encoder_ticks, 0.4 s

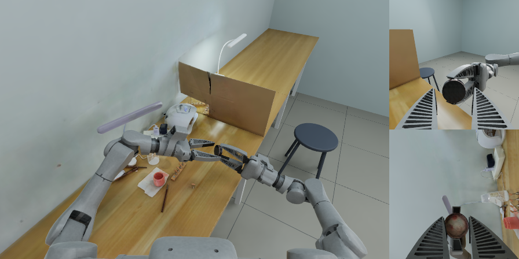R joints -43 -47 -31 -59 126 -74 38, 555 -111 190, 37 89 26, -5 30 -95, 47. L joints 41 33 21 -110 -28 43 -54, 547 -81 199, 23 -92 -31, -97 -24 -1, 74. Camera -125 1 878, 76 0 -64, 2 -100 2
1563,1511,1697,1376,3480,1204,2481,47,2514,2418,2281,797,1726,2543,1433,74

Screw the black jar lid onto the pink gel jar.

1563,1511,1697,1376,3480,1204,2480,37,2507,2410,2292,806,1733,2535,1436,60
